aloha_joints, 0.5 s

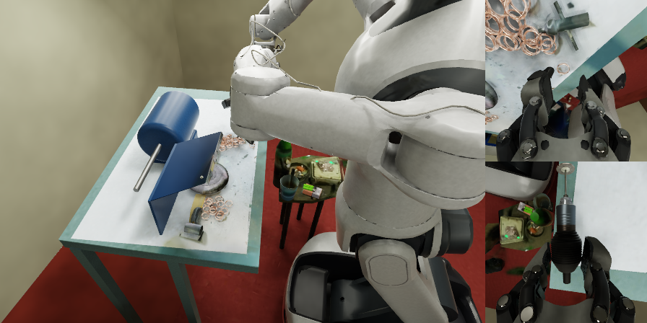R joints 53 -44 -94 -83 -72 -42 -52, 357 -384 65, -13 48 -87, 97 26 0, 44. L joints -5 -106 12 -63 -13 36 -73, 339 -153 38, -1 -1 -100, -65 -76 1, 32. Camera 186 579 626, 18 -71 -68, -97 -25 0
[-0.085, -1.856, 0.211, -1.096, -0.220, 0.636, -1.271, 0.27, 0.926, -0.772, -1.638, -1.448, -1.261, -0.736, -0.902, 0.37]

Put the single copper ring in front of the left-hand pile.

[-0.090, -1.852, 0.227, -1.098, -0.229, 0.641, -1.254, 0.26, 0.927, -0.781, -1.647, -1.448, -1.253, -0.726, -0.906, 0.00]
